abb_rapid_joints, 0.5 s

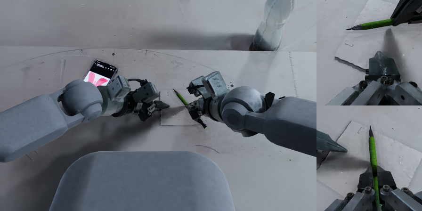R joints 23 37 -79 110 100 -30 25, 510 -88 17, 44 35 -83, 61 -79 -1, 8. L joints 3 -47 53 -95 -53 23 16, 512 -27 8, 31 -71 -64, -92 -39 -1, 0. Camera -17 -13 1036, 46 1 -89, 2 -100 0
T_ROB_R: MoveAbsJ [23.4,37.0,-78.7,109.7,100.1,-30.3,25.4], vmax, fine, tool0;
T_ROB_R: g_MoveTo 8.4;
T_ROB_L: MoveAbsJ [2.8,-47.2,52.7,-95.1,-52.6,23.3,16.2], vmax, fine, tool0;
T_ROB_L: g_MoveTo 0.0;

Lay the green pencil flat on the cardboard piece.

T_ROB_R: MoveAbsJ [27.1,38.3,-84.1,109.5,101.1,-27.6,25.0], vmax, fine, tool0;
T_ROB_R: g_MoveTo 25.1;
T_ROB_L: MoveAbsJ [1.1,-47.0,54.9,-95.1,-54.1,22.4,15.3], vmax, fine, tool0;
